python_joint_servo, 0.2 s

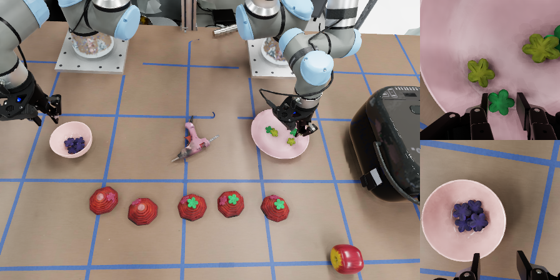R joints 67 -94 128 -125 -89 -33, 417 -400 121, 0 0 -100, 18 -98 0, 43. L joints -77 -94 -142 -31 98 69, 376 367 25, 0 15 -99, -83 -56 -8, 34. Camera 857 11 802, -49 7 -87, 2 100 7
right.servo_j([1.171, -1.640, 2.241, -2.182, -1.551, -0.580])
right.gripper.move(0.043)
left.servo_j([-1.336, -1.647, -2.475, -0.533, 1.707, 1.207])
left.gripper.move(0.034)

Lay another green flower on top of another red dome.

right.gripper.move(0.044)
left.servo_j([-1.335, -1.648, -2.475, -0.531, 1.707, 1.208])
left.gripper.move(0.035)
